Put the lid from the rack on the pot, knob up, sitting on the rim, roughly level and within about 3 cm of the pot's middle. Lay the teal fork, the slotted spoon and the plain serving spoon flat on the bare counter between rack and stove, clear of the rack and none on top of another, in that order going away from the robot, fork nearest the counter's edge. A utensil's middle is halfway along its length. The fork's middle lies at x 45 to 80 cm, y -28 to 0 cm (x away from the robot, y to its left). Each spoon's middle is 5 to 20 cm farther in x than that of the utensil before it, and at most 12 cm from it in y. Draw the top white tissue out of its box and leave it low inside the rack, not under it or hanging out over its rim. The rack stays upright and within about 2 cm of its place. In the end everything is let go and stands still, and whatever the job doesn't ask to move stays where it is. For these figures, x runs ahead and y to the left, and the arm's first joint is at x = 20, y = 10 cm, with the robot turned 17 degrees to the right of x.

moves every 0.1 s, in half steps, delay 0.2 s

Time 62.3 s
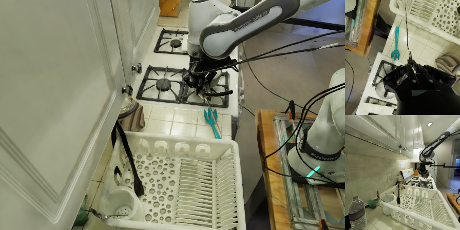C549 R527666422505599489404502473010e618545380

R473578548487510487491
R464588536489506490491
R456594529491504490491
R449600525494502494491
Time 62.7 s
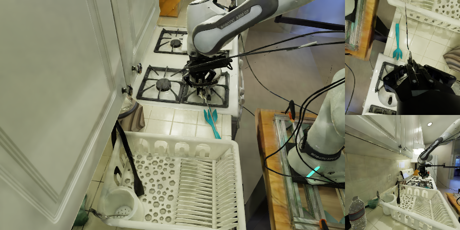C549 R529674430508598482402505482010e609548385

R431598523496500494491
R414592521
R404582520
R391576516
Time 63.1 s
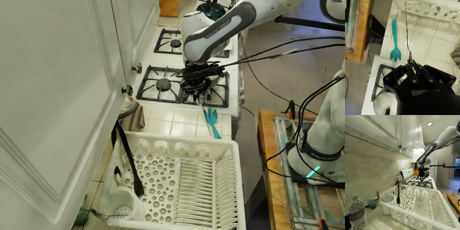C549 R526687431510597478401507486010e598553389

R388570512
R390566511
R408556509
R421554509
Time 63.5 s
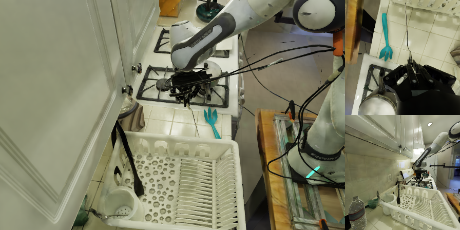C549 R516695433511597477401508486010e588560393

R432550508
R439548506
R444544504
R449540502
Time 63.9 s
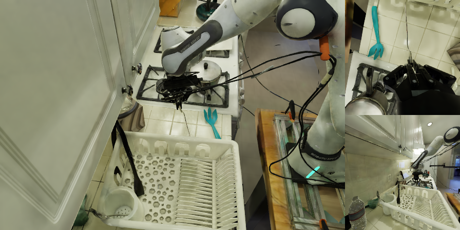C549 R508701434511597477401507485010e581566395

R453536501
R458534498
R463534498
R463536498
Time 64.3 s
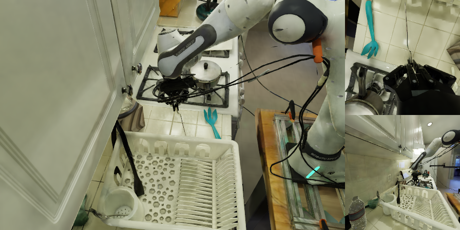C549 R505704435511597477401507484010e578569397

R465534497
R467530497
R469526498
R470522496
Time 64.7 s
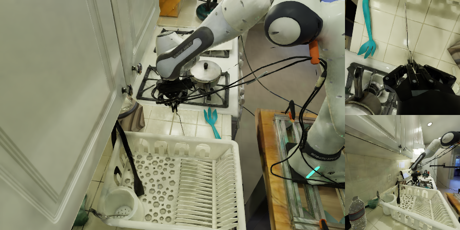C549 R504706435511597477402508484010e576571397

R470520496
R472518497
R472518497
R476518496
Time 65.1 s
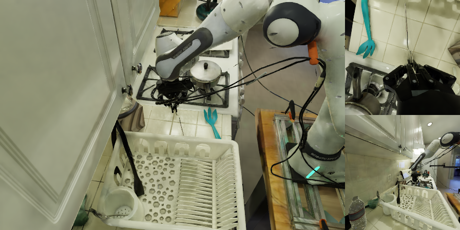C549 R503707435511597477402508484010e575572397

R482514498
R490508499
hold
R501496503
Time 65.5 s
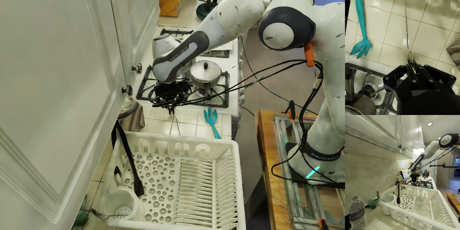C549 R500710434511597478402508484010e573574398

R506494502
R508494501
R508496501
R508496501
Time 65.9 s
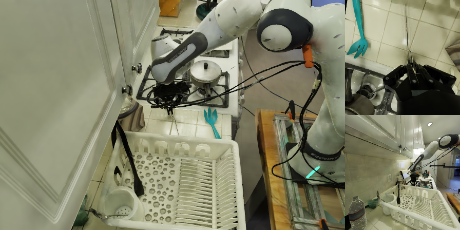C549 R499710435511597478402508484010e573575398

R508496501
R509496499
R507496498
R508496496
R505496498
R505496498
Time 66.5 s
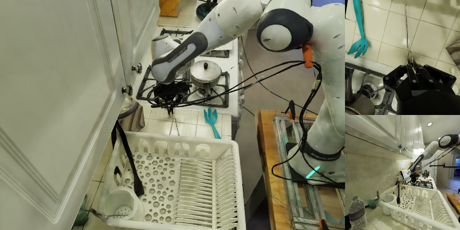C549 R499710435512597478402508484010e573575398

R505496498
R504496499
R504496499500500500519
R503496499500500500520
R503498499500500500519
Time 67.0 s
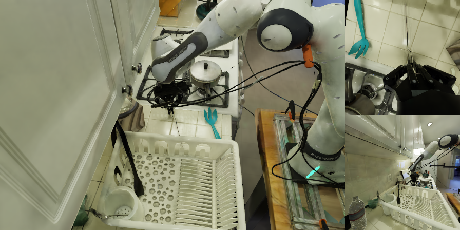C549 R499710435512597478402508484010e573575398

R503500499500500500511
hold
hold
hold
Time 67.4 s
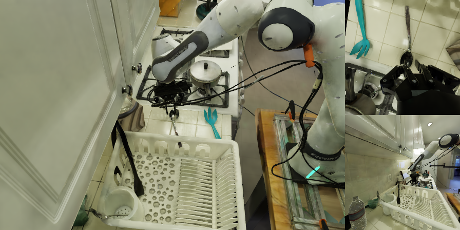C549 R500709435512597477402508484030e573574397

hold
hold
hold
hold
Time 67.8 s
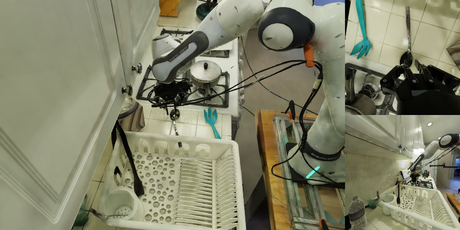C549 R500709434512597477402508484030e574574397

hold
R506468500
R515434499
R542422493
R568418487
R589428482
R599424470506494502500
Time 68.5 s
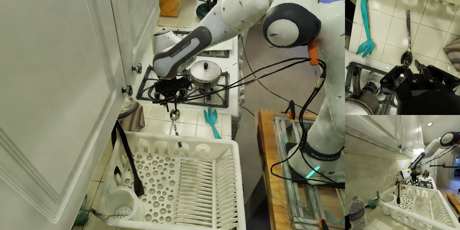C549 R502703435511597478402508484030e577570396

R601416463511490506500
R584400453521480513505
R566386444530474519505
R547384430535468522507
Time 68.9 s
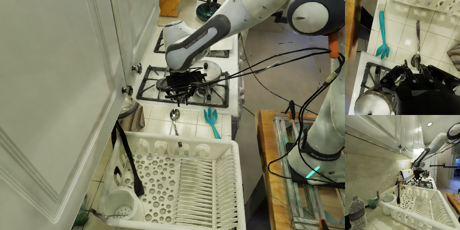C549 R512694433512597479402509483030e586561393

R535386417536468525500
R518408409532472524500
R505428405528474522500
R496448414523478519500
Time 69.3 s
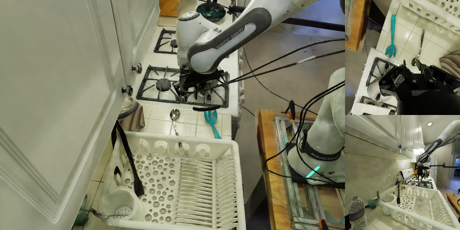C549 R520677424506600498406505468039e606549382

R482464416519480517500
R473472417518482515500
R467474412516482514500
R471480435513486513500
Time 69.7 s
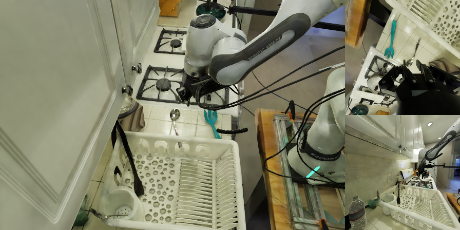C549 R520669411498600509410503456039e620545376

R470478435513486513500
R468478432514484513500
R461474421514482513500
R468480434511486512500
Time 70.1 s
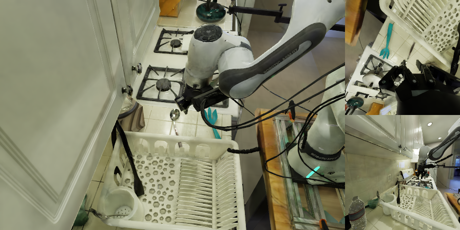C549 R517667400493598516414502449039e623544373

R464480431510486514500
R461480429512486515500
R456480419514484515500
R464482433511488512500
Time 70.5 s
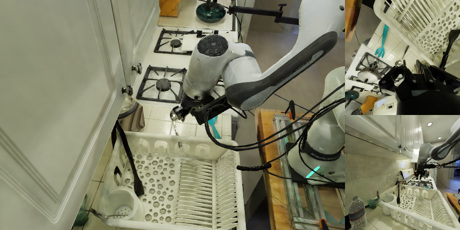C549 R513665390488597522419502442039e624544371

R459484429510488514500
R453482427510486514500
R444480417511484517500
R451484433508488513500
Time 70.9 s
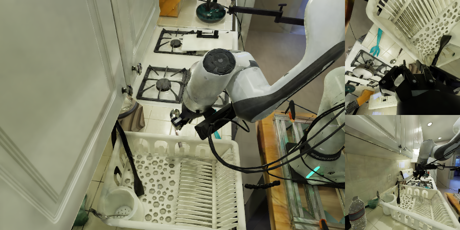C549 R510663379481595527423503436039e624544370

R444488428508488513500
R437492424508486513500
R429494412510484514500
R437500426506488513500
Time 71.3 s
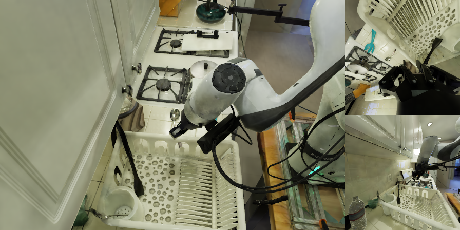C549 R506661370474591531428503431039e624544368

R432502422504488512500
R429502418506488513500
R421502410508486513500
R434504422505490510500
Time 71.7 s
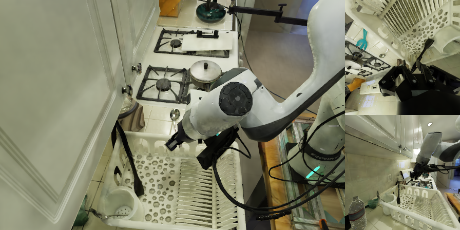C549 R501660360466587535433503426039e620544367

R434506420505490510500
R432504420509490511500
R427502412511488512500
R437502426508492509500
